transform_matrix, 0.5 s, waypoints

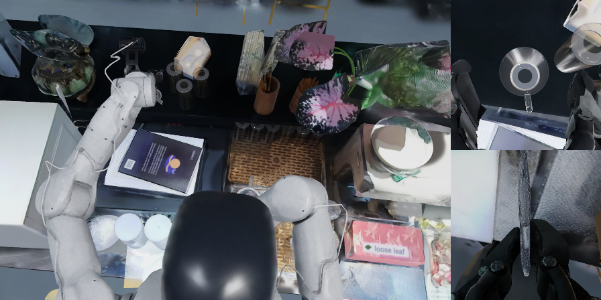R 177 54 45, 5 9 -100, 29 -95 -7, 9. L 694 274 343, 73 13 -67, 17 -98 0, 86. Camera 14 -16 1276, 43 2 -90, 8 -100 2
right matrix: 0.956 0.290 0.047 0.177 0.285 -0.955 0.086 0.054 0.070 -0.068 -0.995 0.045; gripper: 0.009
left matrix: 0.658 0.174 0.733 0.694 0.118 -0.985 0.129 0.274 0.744 0.002 -0.668 0.343; gripper: 0.086

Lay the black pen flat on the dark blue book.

right matrix: 0.930 0.366 0.044 0.192 0.361 -0.928 0.092 0.055 0.075 -0.070 -0.995 0.071; gripper: 0.000
left matrix: 0.656 0.176 0.734 0.693 0.119 -0.984 0.130 0.274 0.746 0.002 -0.666 0.344; gripper: 0.087
